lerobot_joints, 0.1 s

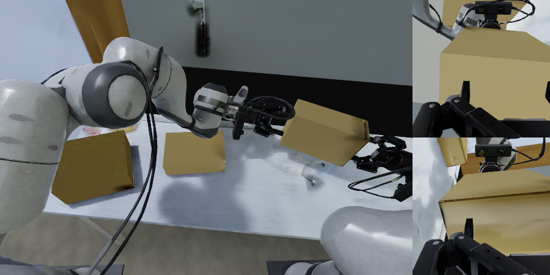R joints -54 36 -8 -118 59 72 -63, 379 -517 168, 43 90 -1, 10 -4 99, 88. L joints -15 60 -27 -82 -80 112 43, 472 -320 168, -38 -92 0, -10 4 -99, 88. Camera -6 3 711, 61 -5 -79, -2 -100 4
{"right_j1.pos": -54.3, "right_j2.pos": 36.2, "right_j3.pos": -8.1, "right_j4.pos": -117.6, "right_j5.pos": 58.8, "right_j6.pos": 71.9, "right_j7.pos": -63.0, "right_grip.pos": 100, "left_j1.pos": -15.4, "left_j2.pos": 59.7, "left_j3.pos": -27.1, "left_j4.pos": -81.9, "left_j5.pos": -79.7, "left_j6.pos": 112.0, "left_j7.pos": 42.7, "left_grip.pos": 100}

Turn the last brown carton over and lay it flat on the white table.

{"right_j1.pos": -54.2, "right_j2.pos": 37.5, "right_j3.pos": -6.0, "right_j4.pos": -115.3, "right_j5.pos": 56.6, "right_j6.pos": 70.4, "right_j7.pos": -70.8, "right_grip.pos": 99, "left_j1.pos": -16.9, "left_j2.pos": 62.1, "left_j3.pos": -27.2, "left_j4.pos": -77.5, "left_j5.pos": -76.0, "left_j6.pos": 109.4, "left_j7.pos": 48.2, "left_grip.pos": 100}
